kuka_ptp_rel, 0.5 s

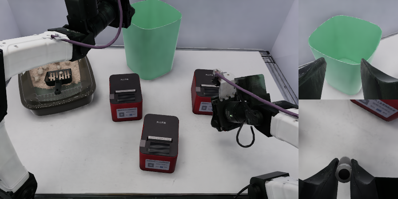R joints 14 55 28 -18 -7 -6, 249 -226 94, 66 28 -69, 39 -92 0, 18. L joints -27 95 74 25 0 0, 483 63 344, 89 -45 7, -45 -89 0, 47. Camera -243 3 699, 69 -2 -72, -1 -100 2

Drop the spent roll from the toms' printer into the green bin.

R: PTP_REL {A1 -0.03, A2 0.05, A3 0.05, A4 0.03, A5 0.02, A6 -0.03}
R: GRIP(0.0)
L: GRIP(46.5)
